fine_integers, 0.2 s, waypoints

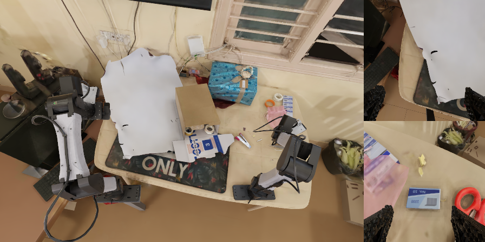R 294 -563 54, 34 -66 -67, -91 -41 -6, 71. L 274 379 299, 45 0 -89, 2 -100 1, 94. Camera -152 44 977, 50 -2 -87, -1 -100 2
29435,-56273,5399,21285,-14081,9993,7054,27383,37876,29928,30520,411,7218,9400

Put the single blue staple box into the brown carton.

29940,-57183,3146,21469,-14214,9152,7072,27376,37866,29948,30515,407,7226,9400
